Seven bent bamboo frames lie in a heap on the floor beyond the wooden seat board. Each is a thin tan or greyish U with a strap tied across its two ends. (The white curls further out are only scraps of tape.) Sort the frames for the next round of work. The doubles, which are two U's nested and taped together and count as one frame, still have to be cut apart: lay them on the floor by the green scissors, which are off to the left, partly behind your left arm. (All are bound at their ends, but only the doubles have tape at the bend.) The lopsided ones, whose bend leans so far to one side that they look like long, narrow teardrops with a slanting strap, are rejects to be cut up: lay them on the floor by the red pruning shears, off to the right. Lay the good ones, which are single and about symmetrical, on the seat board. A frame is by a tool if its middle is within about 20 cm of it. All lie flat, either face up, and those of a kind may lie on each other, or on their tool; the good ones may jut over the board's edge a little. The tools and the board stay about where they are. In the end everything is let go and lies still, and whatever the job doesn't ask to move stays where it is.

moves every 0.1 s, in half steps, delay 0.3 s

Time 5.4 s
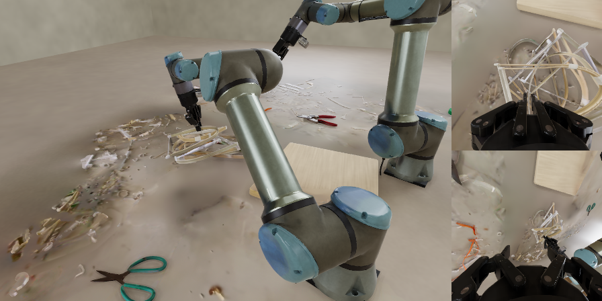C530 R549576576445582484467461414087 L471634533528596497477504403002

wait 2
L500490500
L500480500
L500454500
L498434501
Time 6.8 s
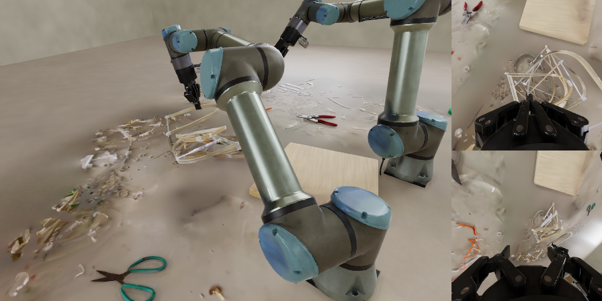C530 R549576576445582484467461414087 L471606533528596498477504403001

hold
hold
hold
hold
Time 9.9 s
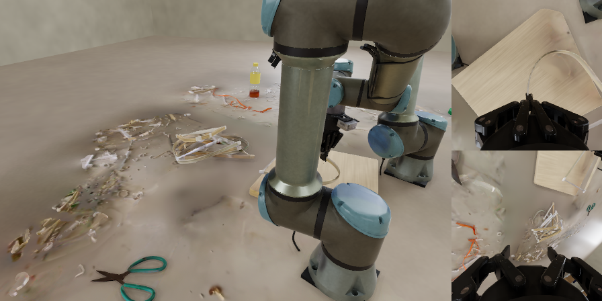C530 R549576576445582484467461414087 L586633458501600502411502455001

L500532500
L500516500
L500506500
hold
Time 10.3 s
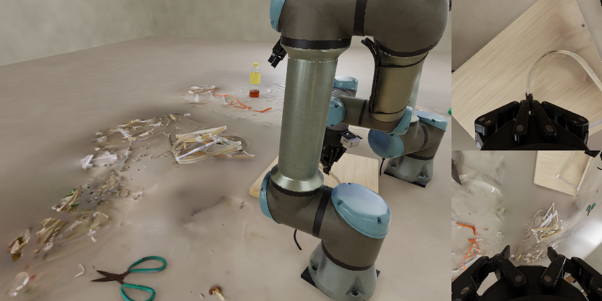C530 R549576576445582484467461414087 L588642457501600503410502456001

hold
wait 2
L500500500500500500527
L500498500500500500527
L500498500500500500526
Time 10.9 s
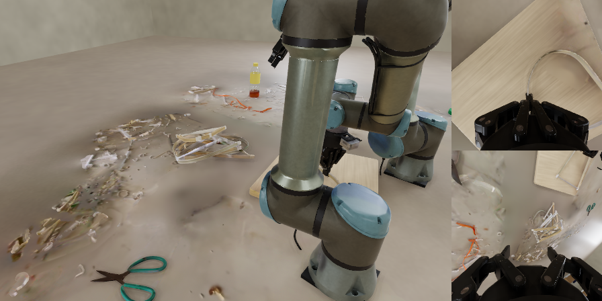C530 R549576576445582484467461414087 L588643457501600503410502456001

L500498500500500500514
hold
hold
hold
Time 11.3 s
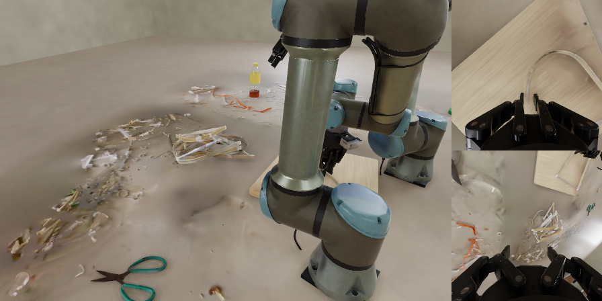C530 R549576576445582484467461414087 L588643457501600503410502456028

L500486500
L500470500
L493432501
L484402503
L438404523495500497500
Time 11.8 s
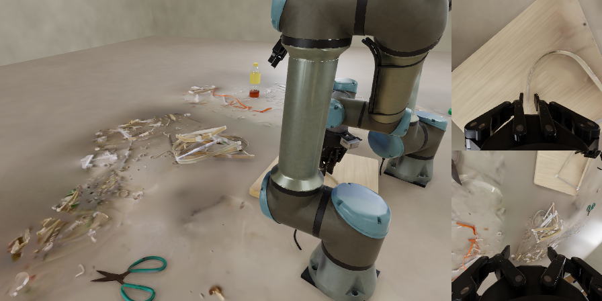C530 R549576576445582484467461414087 L588640457501600503410502456028

L398428539492502494500
L365462552489502494500
L362478555490504495500
L356492558490504495500
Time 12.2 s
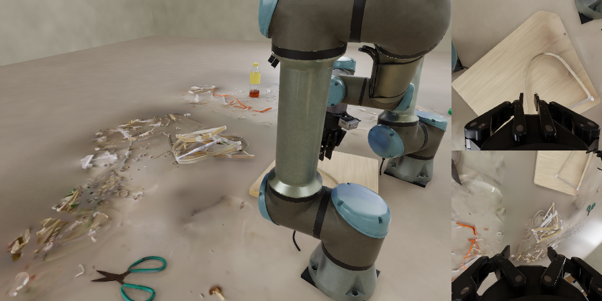C530 R549576576445582484467461414087 L578624461502600500410502456028

L356492558490504495500
L358492556489502494500
L358490556489502494500
L356490558489502494500
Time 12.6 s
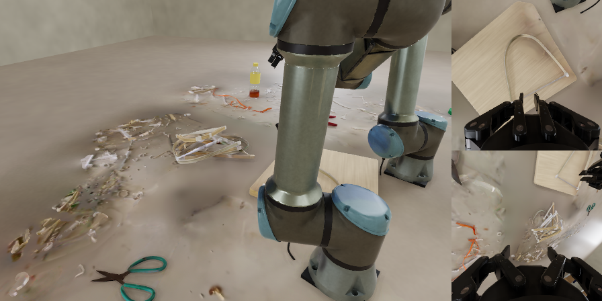C530 R549576576445582484467461414087 L552621471505600495409503458028

L358492556489504494500
L358492556489504494500
L358492556489504494500
L356492558490502495500
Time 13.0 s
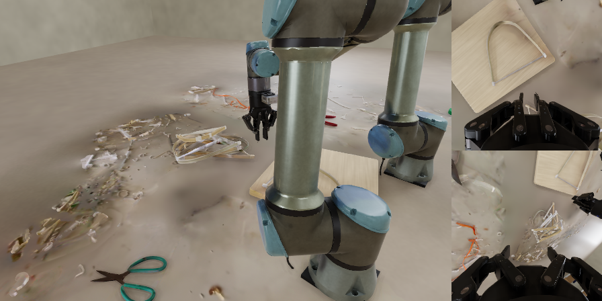C530 R549576576445582484467461414087 L525618482509599488409503459028

L356492558490504495500
L358494556489504494500
L356496558489504494500
L356504555488502495500
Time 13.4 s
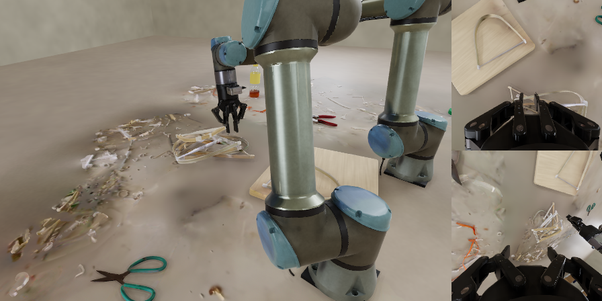C530 R549576576445582484467461414087 L499616493512598481408504461028

L356508555488502495500
L369520551489502494500
L382528545492504494500
L420530530495502497500
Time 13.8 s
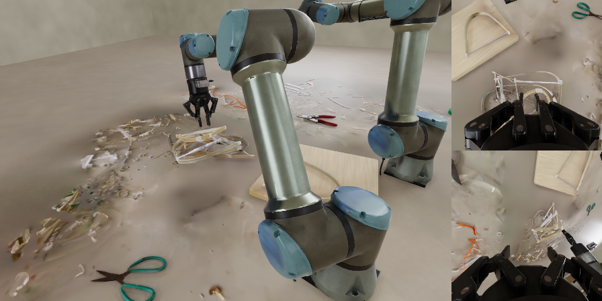C530 R549576576445582484467461414087 L472615504515595474407505463028

L448526519496502498500
L480516507
L490510501
L500504497
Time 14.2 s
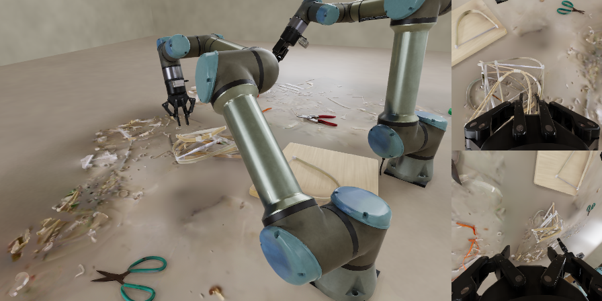C530 R549576576445582484467461414087 L455619511517594470407505464028

L500504497
hold
hold
hold
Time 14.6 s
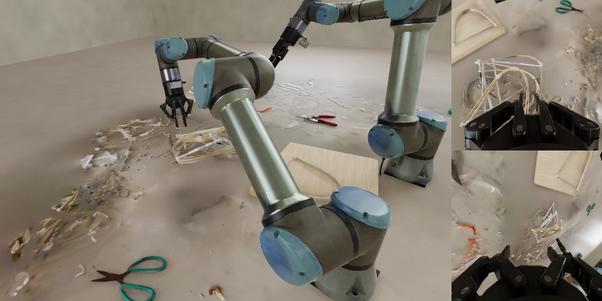C530 R549576576445582484467461414087 L454620511517594470407506464028

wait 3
L503510497
L505522493
L509544486
L513558481
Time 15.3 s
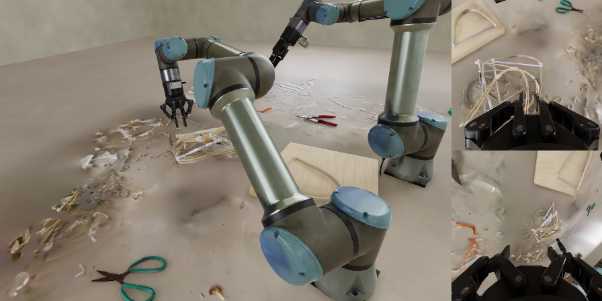C530 R549576576445582484467461414087 L454621511517594470407506464028

L513558481
L511548485
L508534491
L508526493
